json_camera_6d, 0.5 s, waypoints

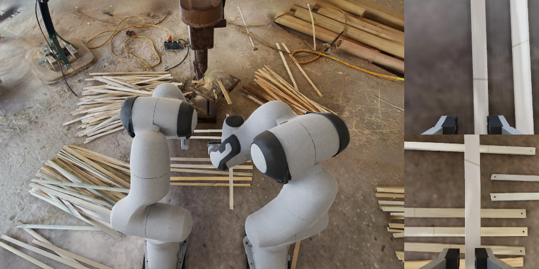R 129 101 1162, 3 54 84, 100 1 -3, 14. L -81 16 1328, 2 55 83, 3 -83 55, 27. Camera 1140, -2 -54 -84
{"right": {"position": [0.129, 0.101, 1.162], "rotation": [0.025, -0.841, 0.541, 0.999, 0.007, -0.035], "gripper": 0.014}, "left": {"position": [-0.081, 0.016, 1.328], "rotation": [-1.000, -0.013, 0.028, 0.026, -0.833, 0.553], "gripper": 0.027}}

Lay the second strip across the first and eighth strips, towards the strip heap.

{"right": {"position": [0.129, 0.101, 1.161], "rotation": [0.027, -0.841, 0.541, 0.999, 0.008, -0.036], "gripper": 0.000}, "left": {"position": [-0.080, 0.014, 1.336], "rotation": [-0.999, -0.022, 0.036, 0.038, -0.841, 0.540], "gripper": 0.028}}
